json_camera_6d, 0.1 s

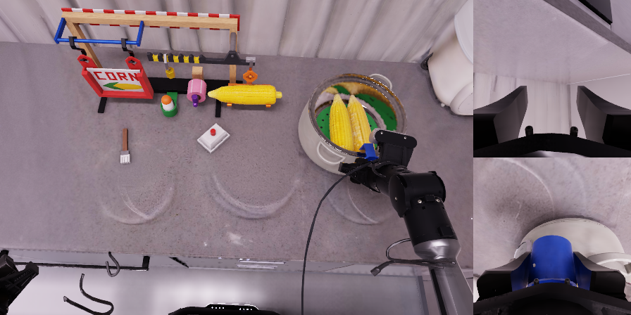R 302 32 693, 10 -9 99, -97 -24 8, 51. L -449 210 554, -52 -35 78, -79 55 -27, 52. Camera 772, 2 -40 -91
{"right": {"position": [0.302, 0.032, 0.693], "rotation": [-0.226, 0.968, 0.111, -0.969, -0.236, 0.080], "gripper": 0.051}, "left": {"position": [-0.449, 0.210, 0.554], "rotation": [0.333, 0.753, 0.568, -0.785, 0.555, -0.275], "gripper": 0.052}}

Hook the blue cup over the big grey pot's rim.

{"right": {"position": [0.301, 0.034, 0.700], "rotation": [-0.224, 0.968, 0.109, -0.969, -0.234, 0.081], "gripper": 0.010}, "left": {"position": [-0.449, 0.210, 0.555], "rotation": [0.334, 0.753, 0.568, -0.786, 0.555, -0.274], "gripper": 0.052}}
